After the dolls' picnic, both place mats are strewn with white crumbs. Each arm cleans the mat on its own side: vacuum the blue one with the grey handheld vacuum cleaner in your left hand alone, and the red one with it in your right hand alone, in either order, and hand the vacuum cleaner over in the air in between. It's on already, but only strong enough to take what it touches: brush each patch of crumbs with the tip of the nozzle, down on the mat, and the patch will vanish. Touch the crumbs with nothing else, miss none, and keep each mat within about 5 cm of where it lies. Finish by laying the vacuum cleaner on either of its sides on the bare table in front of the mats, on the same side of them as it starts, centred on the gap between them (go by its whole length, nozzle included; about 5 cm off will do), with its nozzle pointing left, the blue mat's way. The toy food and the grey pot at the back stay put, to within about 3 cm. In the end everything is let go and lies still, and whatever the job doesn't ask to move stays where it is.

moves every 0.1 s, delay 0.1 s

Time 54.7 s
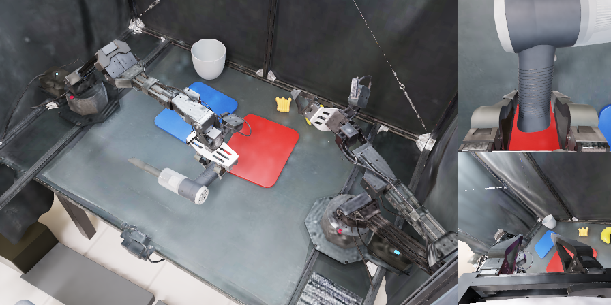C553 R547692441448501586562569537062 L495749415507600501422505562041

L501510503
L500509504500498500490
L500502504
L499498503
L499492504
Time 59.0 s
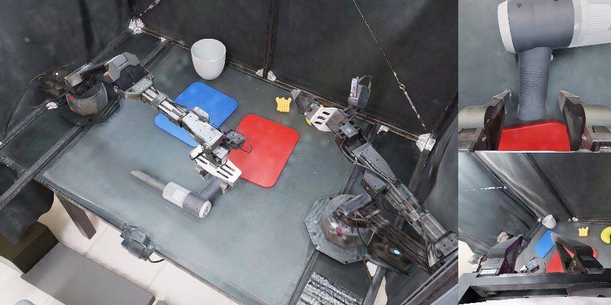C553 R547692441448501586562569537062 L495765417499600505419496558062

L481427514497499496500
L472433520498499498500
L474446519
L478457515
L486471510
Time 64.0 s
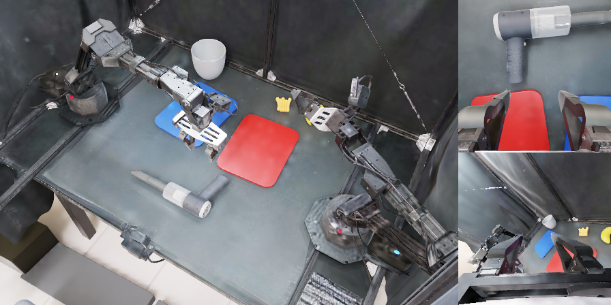C553 R547692441448501586562569537062 L486738424503600502418501557062

L498496500
L498497500
L499495500
L498496501
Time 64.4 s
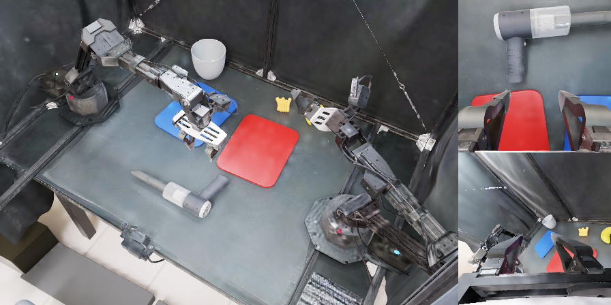C553 R547692441448501586562569537062 L486738424503600502418501557062

done
